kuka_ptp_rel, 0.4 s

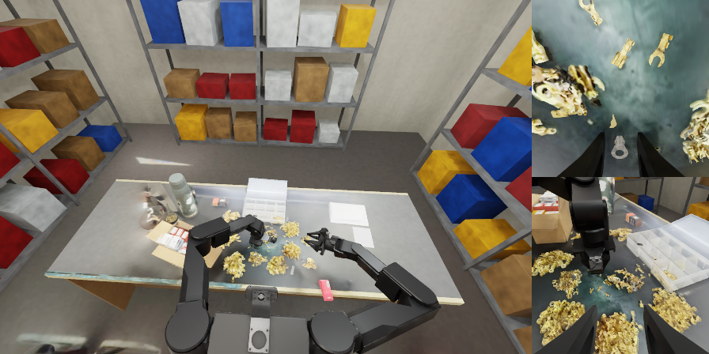R joints -64 66 82 -96 -67 32 -3, 439 -206 188, 42 87 -26, 90 -43 1, 37. L joints 75 -14 -98 61 59 -51 -62, 489 49 14, 0 1 -100, -97 25 0, 25. Camera -100 -19 1156, 70 3 -71, 5 -100 0

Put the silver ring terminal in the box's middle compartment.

R: GRIP(37.9)
L: PTP_REL {A1 0.14, A2 0.17, A3 -0.03, A4 -0.33, A5 -0.04, A6 -0.45, A7 0.09}
L: GRIP(24.1)
